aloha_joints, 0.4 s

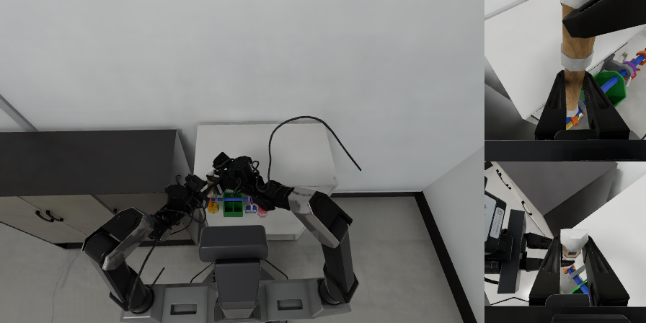R joints 48 115 -78 -12 5 3, 347 77 169, 51 74 -44, 78 -61 -13, 23. L joints -35 102 -27 -55 -1 6, 340 89 107, 74 -56 -38, -62 -78 -6, 18. Camera -81 -7 958, 52 -3 -86, -4 -100 1
[-0.616, 1.785, -0.472, -0.968, -0.026, 0.104, 0.17, 0.844, 2.008, -1.364, -0.209, 0.080, 0.048, 0.21]

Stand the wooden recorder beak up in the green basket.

[-0.617, 1.696, -0.426, -0.929, -0.019, 0.101, 0.31, 0.845, 2.005, -1.338, -0.245, 0.071, 0.052, 0.00]
